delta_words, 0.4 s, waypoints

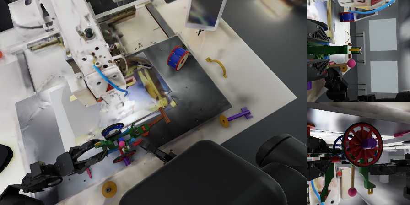R -45 679 113, -86 -1 51, 1 -100 -2, 13. L -189 642 96, 88 1 47, 47 2 -88, 35. Camera 757, 0 92 39, 100 0 0

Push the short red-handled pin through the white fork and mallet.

R right 0 tipaway 0 close 13 L right 16 up 1 away 9 tipaway 0 close 1
